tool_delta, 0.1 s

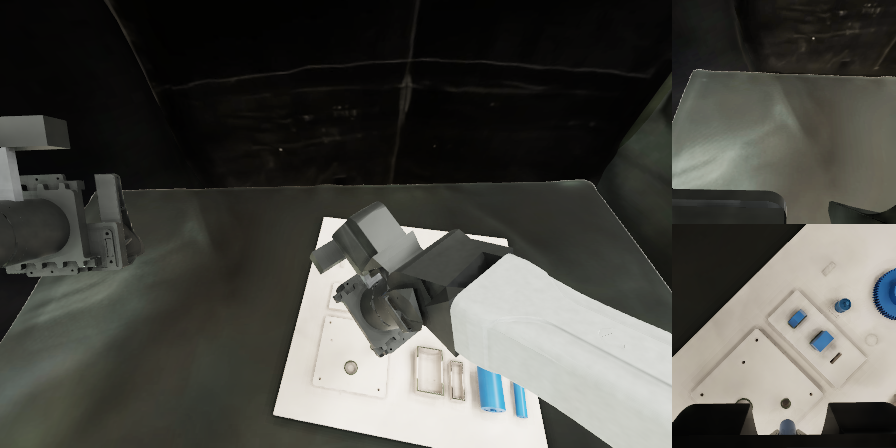R 57 469 161, -19 94 30, 81 -2 58, 13. L -297 331 227, -6 69 73, 100 2 6, 74. Camera 546, -2 78 63, 100 2 0

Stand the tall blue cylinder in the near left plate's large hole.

R505470500505496488487 L500500500500500500500
